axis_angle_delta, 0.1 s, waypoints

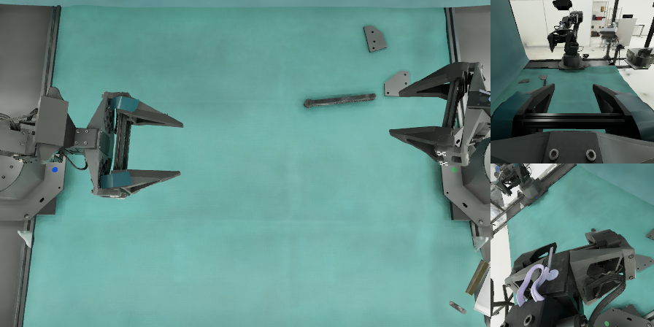R 59 -227 203, 21 83 -52, 94 -33 -13, 65. L -8 122 228, -3 -100 -4, -100 3 -1, 65. Camera -150 13 786, 21 0 -98, 1 -100 0

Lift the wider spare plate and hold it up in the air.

right position: 5.7 -3.5 -6.4; rotation: -0.53 0.51 -0.68 38.0
left position: 0.5 -5.5 -3.2; rotation: -0.94 -0.27 -0.20 1.0
